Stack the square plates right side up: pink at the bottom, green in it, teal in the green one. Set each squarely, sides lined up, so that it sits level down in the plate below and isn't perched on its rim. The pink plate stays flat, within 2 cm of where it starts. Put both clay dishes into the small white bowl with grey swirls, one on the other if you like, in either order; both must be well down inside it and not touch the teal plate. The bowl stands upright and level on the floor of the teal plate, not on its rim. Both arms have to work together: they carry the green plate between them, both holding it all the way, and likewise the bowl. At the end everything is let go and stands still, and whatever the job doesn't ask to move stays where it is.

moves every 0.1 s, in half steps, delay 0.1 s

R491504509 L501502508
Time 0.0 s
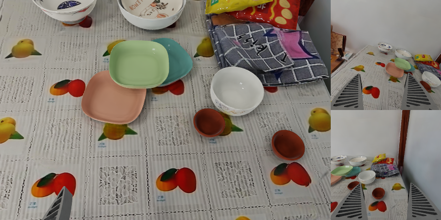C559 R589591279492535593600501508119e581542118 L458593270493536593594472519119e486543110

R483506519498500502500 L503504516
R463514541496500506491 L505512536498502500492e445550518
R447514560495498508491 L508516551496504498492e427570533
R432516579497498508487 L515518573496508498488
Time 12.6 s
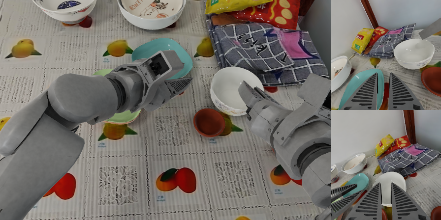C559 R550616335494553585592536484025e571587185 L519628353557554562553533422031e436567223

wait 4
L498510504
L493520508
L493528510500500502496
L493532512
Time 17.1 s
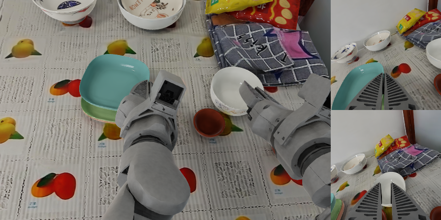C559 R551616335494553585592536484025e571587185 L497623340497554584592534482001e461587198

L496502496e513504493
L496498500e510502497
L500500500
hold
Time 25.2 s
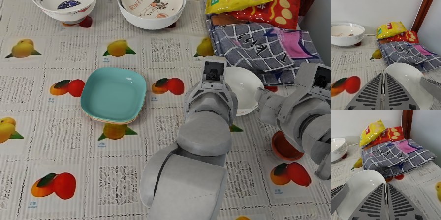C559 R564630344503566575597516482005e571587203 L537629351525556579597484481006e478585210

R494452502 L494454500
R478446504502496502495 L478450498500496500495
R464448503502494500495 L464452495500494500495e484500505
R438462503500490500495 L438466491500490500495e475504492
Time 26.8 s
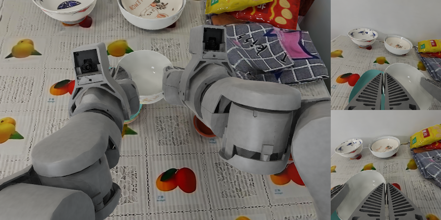C559 R506617345479566572598516514005e556578215 L478616343498556583598483514006e467588196

R415494504500486500495 L419498488500486502495
R442494504500490500495 L444498492500490502495
R460496503500494500495e502494520 L462500493500494500495e481498493
R478496502e509498515 L480500497e480498495
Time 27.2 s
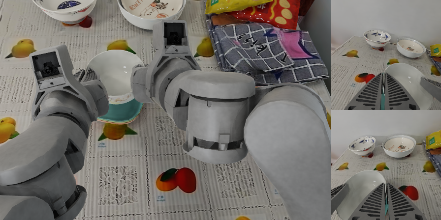C559 R492617346473566570596516522005e553575219 L464615341492557582596483521006e465588194

R490494503 L490498499
R498496502
R498496502
R498496502
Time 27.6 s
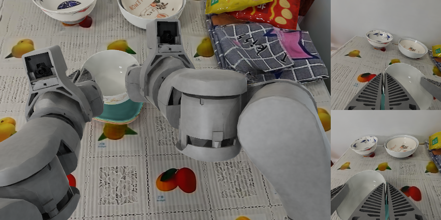C559 R490616346473566570596516523005e554575221 L462615341491557582596483522006e463588193

R498496502
R498496502
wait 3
R498512500 L500514500
R498524500 L500526500
R502534498502500500495 L502536498
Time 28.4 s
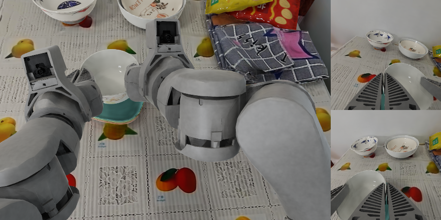C559 R490617346472566570596516523005e554575221 L462616341491556582596483522005e463588193

R502536496 L502536496500500502496
R502536496 L502534496
R502530496 L502530496
R502522496 L502522496
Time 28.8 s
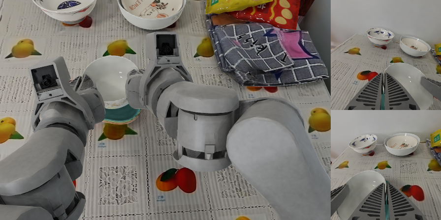C559 R490622346472565571596516523005e557577220 L462622341490556583596483522005e462588190

R502518496e516508501 L502518496
R500518498e516508501 L502516498
R502516500 L502514500
R502514498 L502512500
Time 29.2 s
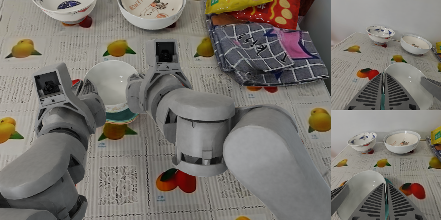C559 R490625346472565571596516523005e559578220 L462625341490556582596483522005e462588189

R502514498 L502512498
R500512498 L502512498
R502508498 L502508498
R502506498 L502504498
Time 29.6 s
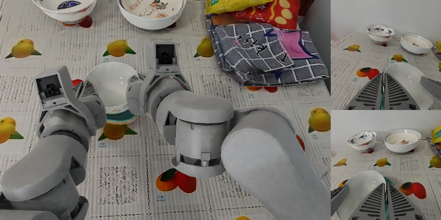C559 R490627346472565571596516523005e559578220 L462626341490556583596483522005e461588189

R502506498500500500515 L502504498500502502516
R502506498500500500515 L502504498500502502516
R502506496500500500513 L502504498500500500514
R504506496
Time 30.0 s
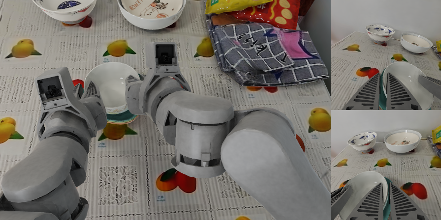C559 R489627346472565571596517523018e559578220 L462627340491556582596484522019e461588188

R504504498
R502502500
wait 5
R502494500 L500496500
R502486500 L500492500
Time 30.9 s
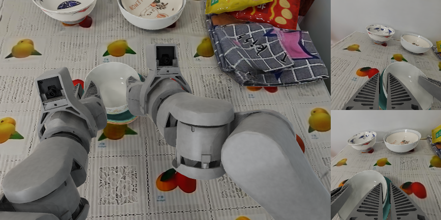C559 R490627346472565571596516523018e559578220 L462627340490556583596484522020e462588188

R504470498500498500500 L500484500
R504456496498496500500 L500478500
R521454492498492496510 L496468500
R533456486496486494510 L494464498
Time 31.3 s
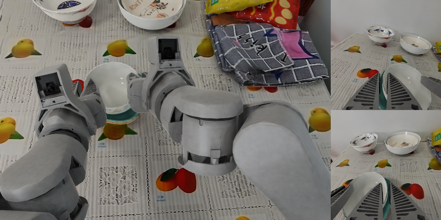C559 R491621344470565569595516526022e561578221 L462623340490556583596484522020e462588189

R558474478495476490519 L482464495
R572486473495470488515 L475468490
R582500472495468486523 L461474485
R586508470495466484516 L453480480
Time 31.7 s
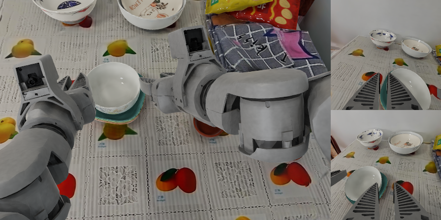C559 R500618339463570561590512541043e570579226 L457618339490556583596484523020e460588189

R590516471495466482523e644486561 L442490476500502500507
R596522475495466482516 L436498471500502500507
R602524482495468482524 L436500471500502502506
R598524479495468482517 L444500474
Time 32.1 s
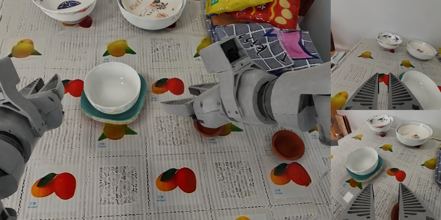C559 R515623330456577547578506563071e594576235 L445615334490555583596484522026e454587185

R588522480497470484520e634430534 L455500479
R581514492499476488513e620424527 L463500481e463486481
R564500505501484492511 L477500488e467488485
R545494511502490494506 L477500492
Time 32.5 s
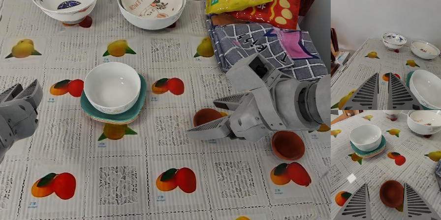C559 R529629323455583533563503577095e617566240 L436615331491555583596484521027e448585181

R517492509502496496500 L490500495
R505492508
R500494504e508490505
R500496502e508490505
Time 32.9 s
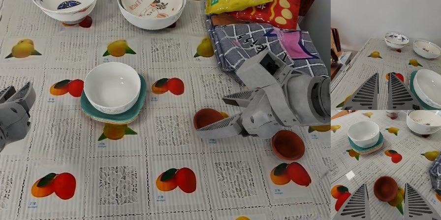C559 R533629324456584533561501579099e621562241 L434616330490555583596485522027e446584180

R501490508 L502496502
R499492508
R500494506
R500496504
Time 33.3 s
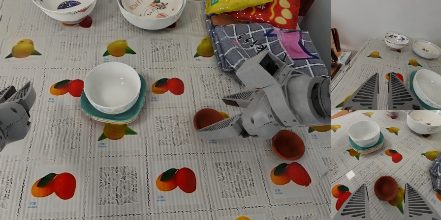C559 R533629324456584533561501579099e622561242 L434615330490555583596484522027e446584180

hold
hold
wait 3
R500512498
R500522498
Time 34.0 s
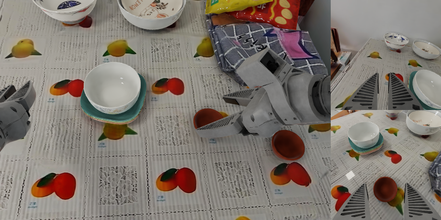C559 R532628324456583533561501579099e622561242 L434615330491555583596484522027e446584180

R502534496500500500495
R502540494500500500495e513498491
R500536494500500500495e512496495
R504522504
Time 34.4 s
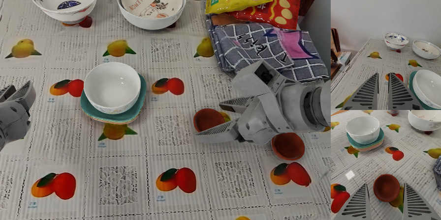C559 R532635324456583533561501579094e623561240 L434615330491555583596484522027e446584180

R502512504
R502510498
R500508496498500500471
R500508496498500500471
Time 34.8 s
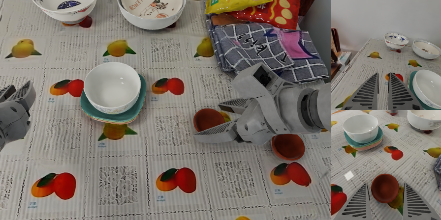C559 R533636325456583534561501579085e623561240 L434615330491555583596484522027e446584180

R500506494500498500487
R500506494500498500493
R500506494500498498493
R500506494498500498493
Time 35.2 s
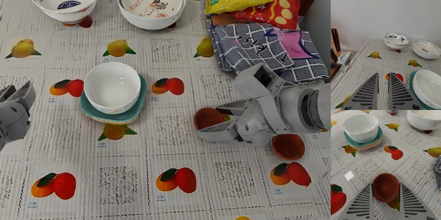C559 R533636325455583534561501579071e624561240 L434615330491555583596484522027e446584180

R500504494
R502504494
R502506494
R502506494
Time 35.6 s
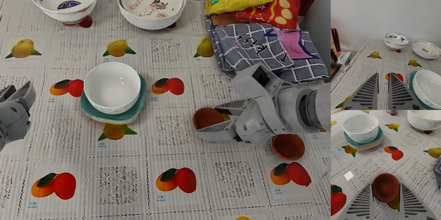C559 R532636325456583534561500579071e623561240 L434615330491555583596484521027e446584180

R504506494
R504504494
R504504494
R504506494
R504498494
R502490494
R488472499
R471454508
R440434520
